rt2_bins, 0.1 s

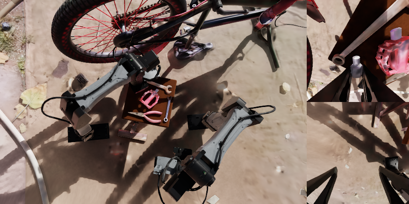R -181 -100 348, -13 14 -98, 96 -21 -16, 97. L 189 29 267, 0 3 -100, -93 -38 -1, 26. Camera -46 -21 1158, 16 -2 -99, -10 -100 0

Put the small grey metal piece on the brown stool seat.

0 128 128 128 128 128 128 0 128 128 128 128 128 128 255
